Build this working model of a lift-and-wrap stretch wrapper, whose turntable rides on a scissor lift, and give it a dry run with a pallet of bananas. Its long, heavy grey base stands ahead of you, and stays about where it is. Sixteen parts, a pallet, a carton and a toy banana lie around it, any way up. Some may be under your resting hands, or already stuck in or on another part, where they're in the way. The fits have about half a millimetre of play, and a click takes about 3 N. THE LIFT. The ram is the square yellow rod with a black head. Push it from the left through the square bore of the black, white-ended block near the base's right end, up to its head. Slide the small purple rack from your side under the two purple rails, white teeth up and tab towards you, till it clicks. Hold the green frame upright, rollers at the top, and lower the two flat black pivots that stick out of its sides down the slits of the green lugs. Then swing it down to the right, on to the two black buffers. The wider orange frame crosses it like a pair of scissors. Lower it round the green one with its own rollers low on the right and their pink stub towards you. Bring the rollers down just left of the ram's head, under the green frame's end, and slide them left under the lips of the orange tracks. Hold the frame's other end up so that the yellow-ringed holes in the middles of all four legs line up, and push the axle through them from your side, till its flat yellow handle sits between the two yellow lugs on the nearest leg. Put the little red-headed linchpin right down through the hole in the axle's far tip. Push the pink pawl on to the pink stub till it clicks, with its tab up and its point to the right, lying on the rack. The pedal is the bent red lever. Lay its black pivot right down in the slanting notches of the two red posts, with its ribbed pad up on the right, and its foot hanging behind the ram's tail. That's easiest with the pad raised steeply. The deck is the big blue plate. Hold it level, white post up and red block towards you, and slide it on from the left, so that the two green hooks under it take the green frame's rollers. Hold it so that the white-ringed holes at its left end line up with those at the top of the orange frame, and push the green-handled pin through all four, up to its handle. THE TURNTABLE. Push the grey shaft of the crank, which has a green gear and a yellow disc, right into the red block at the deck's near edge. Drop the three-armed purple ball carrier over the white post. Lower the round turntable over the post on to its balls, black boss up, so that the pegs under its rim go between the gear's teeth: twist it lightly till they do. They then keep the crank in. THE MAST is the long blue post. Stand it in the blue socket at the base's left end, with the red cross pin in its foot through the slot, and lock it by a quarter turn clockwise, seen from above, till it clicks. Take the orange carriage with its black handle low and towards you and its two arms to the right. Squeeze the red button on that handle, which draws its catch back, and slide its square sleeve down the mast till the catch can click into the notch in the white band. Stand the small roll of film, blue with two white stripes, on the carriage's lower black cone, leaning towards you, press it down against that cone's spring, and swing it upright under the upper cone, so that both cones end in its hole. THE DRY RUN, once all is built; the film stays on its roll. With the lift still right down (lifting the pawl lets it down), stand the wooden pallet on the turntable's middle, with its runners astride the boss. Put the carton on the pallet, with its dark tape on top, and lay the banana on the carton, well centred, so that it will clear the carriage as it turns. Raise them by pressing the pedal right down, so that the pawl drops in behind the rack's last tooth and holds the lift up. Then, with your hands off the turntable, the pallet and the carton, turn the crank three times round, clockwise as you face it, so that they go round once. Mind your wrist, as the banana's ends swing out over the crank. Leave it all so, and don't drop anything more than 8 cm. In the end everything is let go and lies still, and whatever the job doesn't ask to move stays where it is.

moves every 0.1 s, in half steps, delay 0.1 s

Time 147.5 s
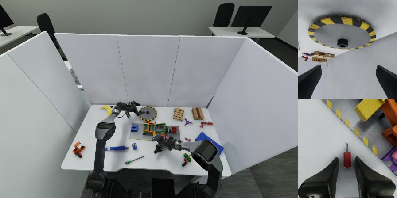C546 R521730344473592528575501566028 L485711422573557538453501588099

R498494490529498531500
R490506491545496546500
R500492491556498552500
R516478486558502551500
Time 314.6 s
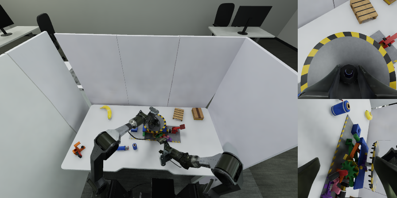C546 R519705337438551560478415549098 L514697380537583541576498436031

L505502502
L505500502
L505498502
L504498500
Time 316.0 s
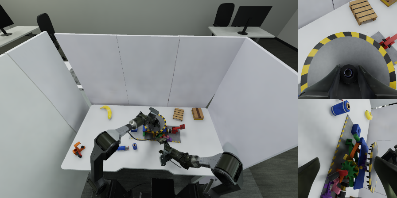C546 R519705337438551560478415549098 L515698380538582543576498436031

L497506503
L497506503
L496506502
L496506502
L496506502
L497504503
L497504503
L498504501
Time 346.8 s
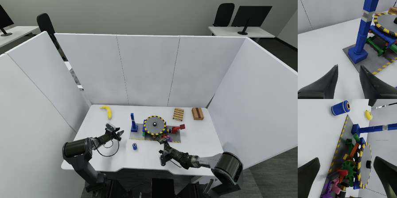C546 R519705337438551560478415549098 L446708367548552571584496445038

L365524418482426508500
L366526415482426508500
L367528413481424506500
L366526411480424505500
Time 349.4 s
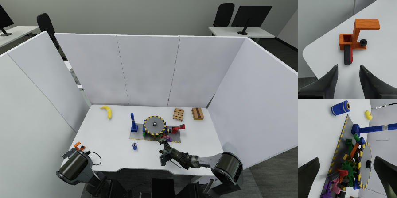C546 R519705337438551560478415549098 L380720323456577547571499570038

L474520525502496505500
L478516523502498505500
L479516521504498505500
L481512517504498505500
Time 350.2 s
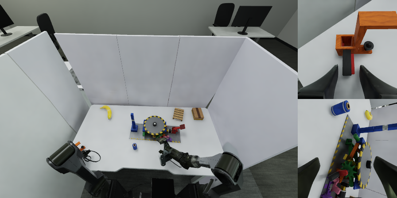C546 R519705337438551560478415549098 L375729328455577545571500570038

L486504513
L489500509
L492496506
L495494504505498502467
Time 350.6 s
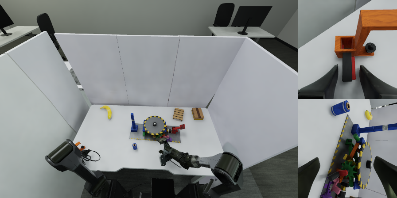C546 R519705337438551560478415549098 L374730329455577545571500570038

L495494504505498502467
L495494504505498502481
L497494503503498501493
L497494503503498501493
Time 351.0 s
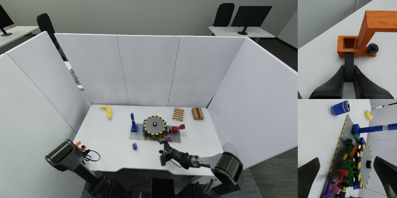C546 R519705337438551560478415549098 L374730329455576546571500570014

L497494503503498501493
L496496502
L496496502
L498496501
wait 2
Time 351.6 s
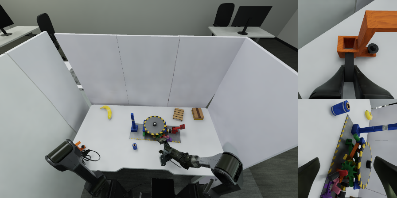C546 R519705337438551560478415549098 L373730329454576546571500571014

hold
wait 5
L503474503
L504450505501502502490
L527430527499516507490
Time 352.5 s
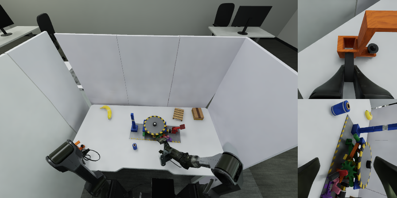C546 R519705337438551560478415549098 L373725330452574547570499572014

L548422549499530512490
L571418571500540515490
L583418583501546517490
L591420591500548515490
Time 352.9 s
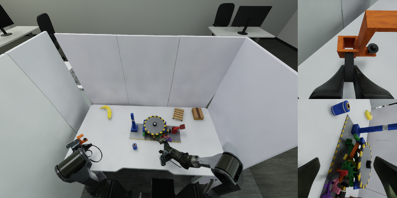C546 R519705337438551560478415549098 L381713339456570556581503559014

L594422592499548513490
L597420586499544512490
L603420579498544510490
L612416564498542510490
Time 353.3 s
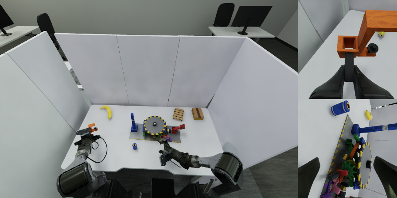C546 R519705337438551560478415549098 L397699355468565569593509535014

L615416552499542507490
L621416540497538503490
L623418535496536502490
L627420533493528494490
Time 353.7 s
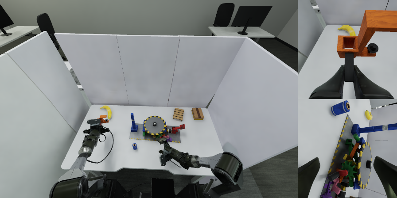C546 R519705337438551560478415549098 L418684365483563576599512512014

L627424533491522491490
L628432532486516489490
L630440532482512488490
L635458523476510491490
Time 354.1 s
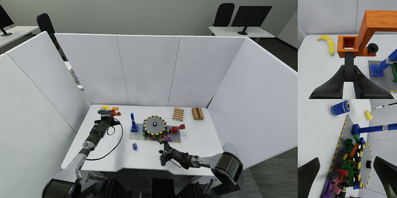C546 R519705337438551560478415549098 L441670371499565576600505497014

L638470515473508493490
L621494507473504499490
L602512503473504503490
L559532500481500506490
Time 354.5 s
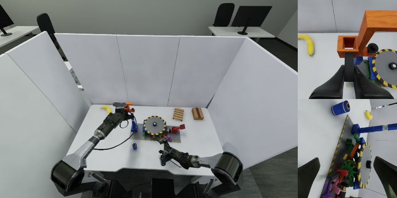C546 R519705337438551560478415549098 L465665374508574567600498490014

L526542499488500508490
L503532501494498507490
L495520502496498506490
L495510504
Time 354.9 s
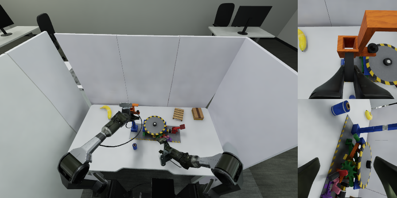C546 R519705337438551560478415549098 L471669373508578562600498490014

L495508504
L495508504
L495508504
L495506504
L497504503
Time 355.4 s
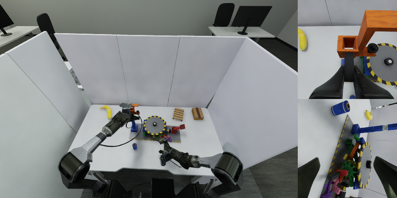C546 R519705337438551560478415549098 L471670373507578562600499491014

hold
hold
hold
hold
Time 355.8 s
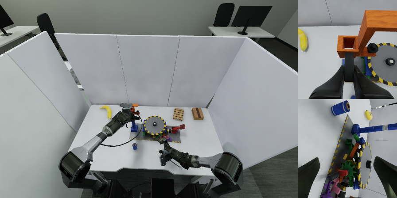C546 R519705337438551560478415549098 L470671374506579562600500490014

L499502498503498501490
L498506496
L500506496
L501504497
hold
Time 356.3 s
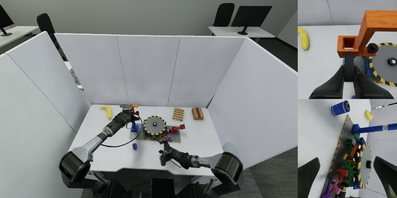C546 R519705337438551560478415549098 L470672373504578562600501492014

hold
hold
hold
hold
L501496497
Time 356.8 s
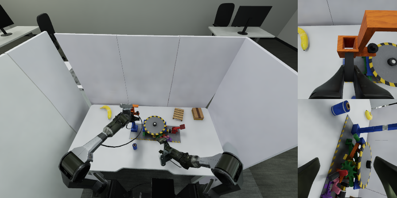C546 R519705337438551560478415549098 L470672373505578562600501492014

L501496497
L499496498
hold
hold
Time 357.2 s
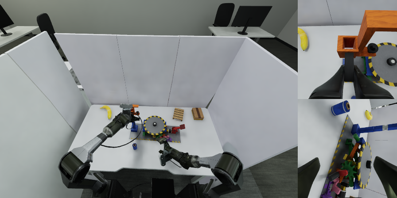C546 R519705337438551560478415549098 L470672373505578562600500491014

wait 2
L500502500503500501490
L500506500
L500508500
L503508501
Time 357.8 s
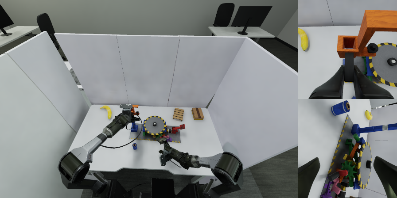C546 R519705337438551560478415549098 L470672373505577563600501491014

L503508501
L503510501
L500514500
L500516500
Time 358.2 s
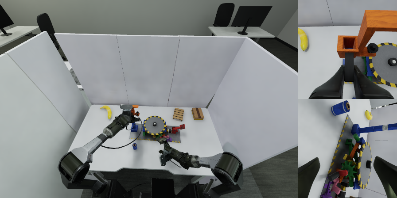C546 R519705337438551560478415549098 L470673373505577564600501491014

L500520500
L499520503
L499518503
L499518503
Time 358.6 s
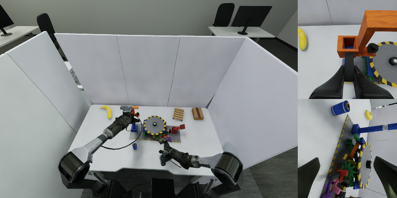C546 R519705337438551560478415549098 L470675373505577564600501491014

L499522503
L497522503
L497524503
L499526503
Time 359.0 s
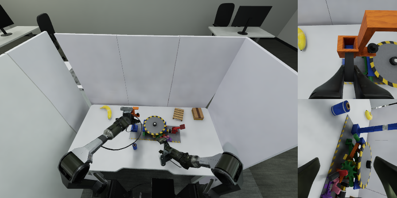C546 R519705337438551560478415549098 L470677373506576564600500491014

L499526503
L499526503
L497528503
L497526503
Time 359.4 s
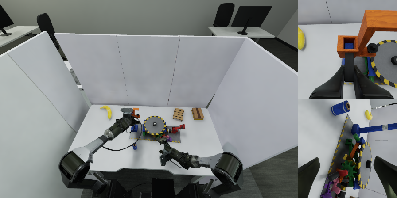C546 R519705337438551560478415549098 L470680373506576564600500491014

L497526503
L499526503
L499526503
L497528503
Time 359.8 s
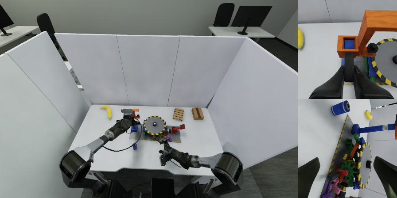C546 R519705337438551560478415549098 L470682373506576564600500490014

L497528503
L497526503
L496526502
L496528502
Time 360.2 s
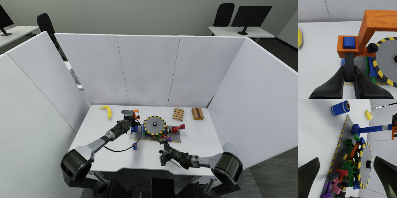C546 R519705337438551560478415549098 L471685373506576565600500490014

L496530502
L500500500500500500490
hold
hold
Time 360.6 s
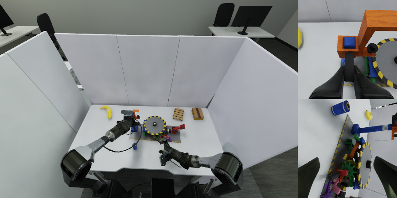C546 R519705337438551560478415549098 L470685373506575565600499491014

L498504501
L496504502495500502490
L497502499492500506490
L497506499492500506490
L496512500493498503490
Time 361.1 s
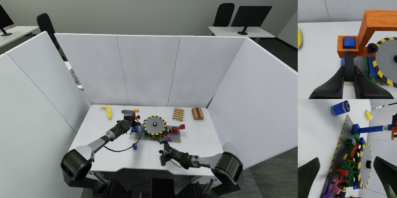C546 R519705337438551560478415549098 L471684373506577564599501490014

L496518500
L497522499
L497522499
L497526499
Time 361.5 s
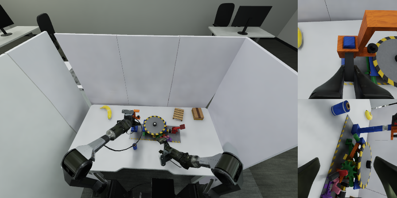C546 R519705337438551560478415549098 L471685373506577563599501490014

L496530500
L496528500
L495528498
L497530497
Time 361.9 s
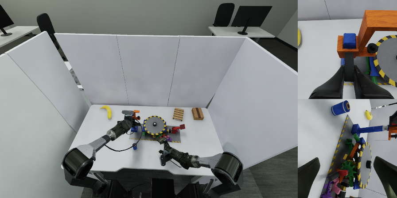C546 R519705337438551560478415549098 L471687373506577563599501490014

L495528498
L496530500
L496530500
L495528498
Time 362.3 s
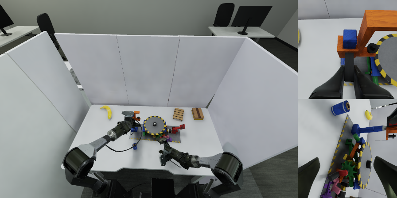C546 R519705337438551560478415549098 L471690373506577563599501490014

L495528498
L495528498
L497526497
L495526498
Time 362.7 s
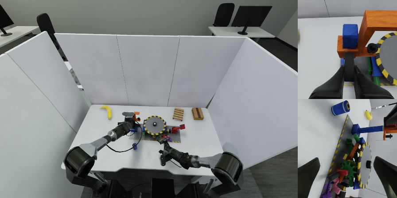C546 R519705337438551560478415549098 L471692373506577563599501490014

L496526500
L497524499
L495524498
L495520498
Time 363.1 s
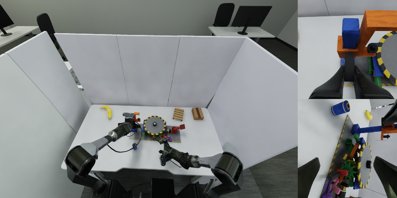C546 R519705337438551560478415549098 L471694373506578563599501490014

L497516497
L497514497
L495514498
L497512497
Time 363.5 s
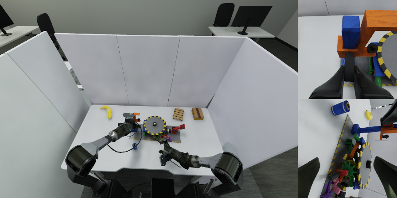C546 R519705337438551560478415549098 L471694373506578563599501490014

L497512497
L497512497
L497510497
L497508499
L497506499
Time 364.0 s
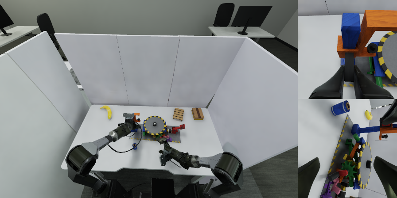C546 R519705337438551560478415549098 L471695373505578563600501490014

L497506497
L497504497
L497504499
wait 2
L497506499
L498508501
L498508501
L498506501
hold
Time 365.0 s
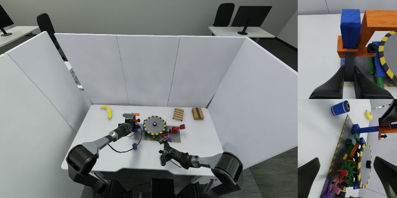C546 R519705337438551560478415549099 L470696374505578562600501490014

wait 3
L500500500
L500500500500498500517
L500498500500498500517
L500498500500498500513
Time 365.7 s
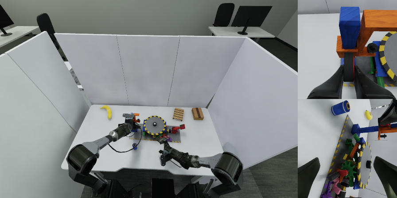C546 R519705337438551560478415549099 L470698373504579561600501491028

L501490502
L504486505
L504486505
L504486505
L502486505
L502488504
L502490504
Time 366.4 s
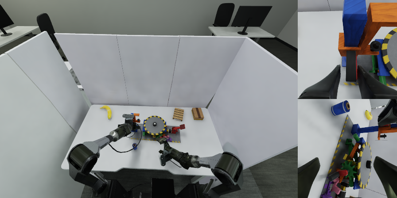C546 R519705337438551560478415549099 L469698373504579561600502492029

L503492501
L501494502
L501496502
hold
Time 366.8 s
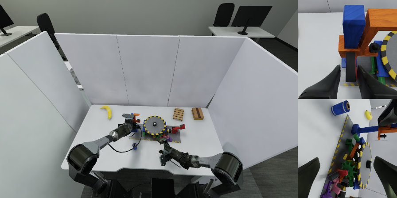C546 R519705337438551560478415549099 L470697373504579562600501492029

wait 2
L504500498500502500492
L506500499500502500492
L506500499500502500474
L505500498500502500478
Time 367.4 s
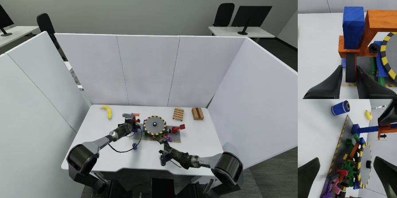C546 R519705337438551560478415549099 L470697374504578562600501492018

L505500498500502500487
L504500498500502500487
L504500498500500500487
L502498499
L502496499
L500494500
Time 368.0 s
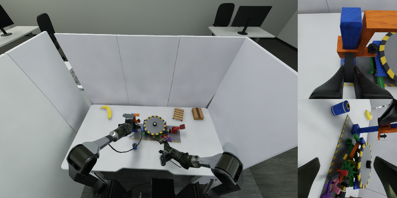C546 R519705337438551560478415549099 L470697373504578562600501491014

L500492500
L500492500
L500494500
L500494500
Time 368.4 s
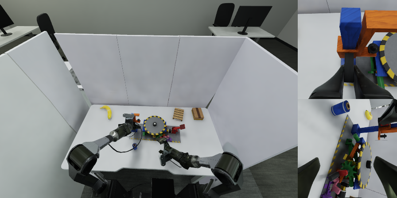C546 R519705337438551560478415549099 L470697373504578562600501491014

L500494500
L500494500
L501494502
L501494502
L501494502
L501494502
L501496502
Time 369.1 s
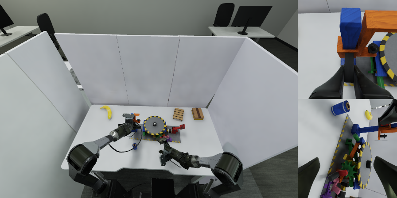C546 R519705337438551560478415549099 L470697373504579561600501492014

L499496503
L500496504503500501490
L500496504
L499496503
L499496503
L500496504
L500496504
L501498502
L500508500
